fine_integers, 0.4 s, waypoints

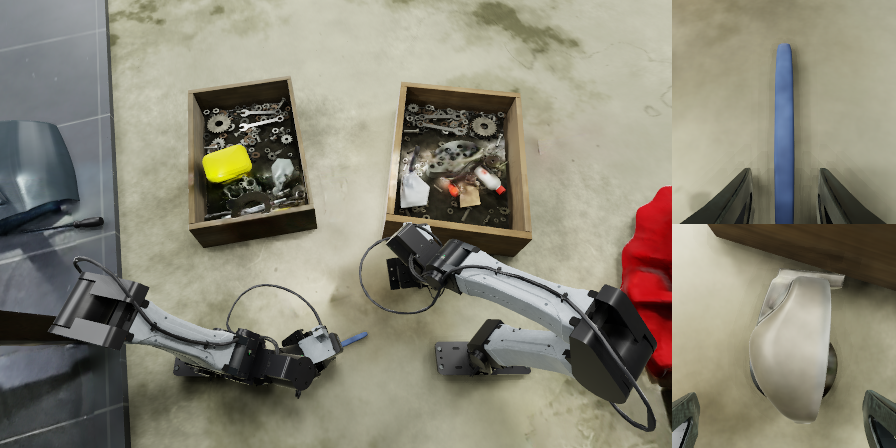R 189 -151 69, 36 2 -93, 13 -99 3, 92. L 17 53 19, 29 -64 -71, -92 -40 -1, 37. Camera -125 15 916, 46 2 -89, 0 -100 -2
18886,-15144,6903,30805,2074,5696,9202,1713,5341,1898,21581,-14154,8904,3665

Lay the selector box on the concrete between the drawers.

21286,-15147,3703,30784,879,6304,9297,1720,5295,1974,21641,-14114,8833,3588
